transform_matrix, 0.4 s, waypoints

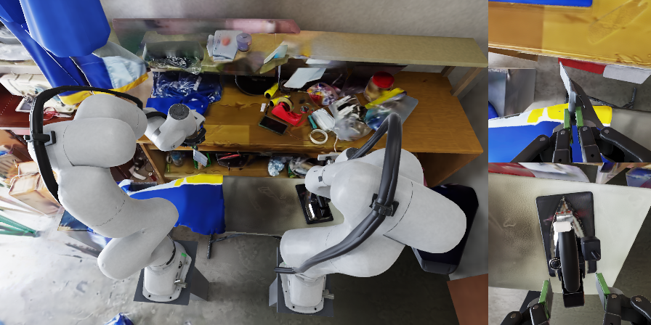R 313 -371 71, 8 2 -100, 25 -97 0, 59. L 500 240 98, 25 6 -97, 27 -96 1, 9. Camera -190 -46 1113, 52 3 -86, 7 -100 0
right matrix: 0.966 0.246 0.084 0.313 0.245 -0.969 0.022 -0.371 0.087 0.000 -0.996 0.071; gripper: 0.059
left matrix: 0.932 0.266 0.246 0.500 0.259 -0.964 0.060 0.240 0.253 0.008 -0.968 0.098; gripper: 0.009

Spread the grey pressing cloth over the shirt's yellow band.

right matrix: 0.965 0.246 0.085 0.313 0.245 -0.969 0.021 -0.371 0.087 0.000 -0.996 0.071
left matrix: 0.944 0.236 0.233 0.482 0.230 -0.972 0.054 0.215 0.239 0.003 -0.971 0.126; gripper: 0.000
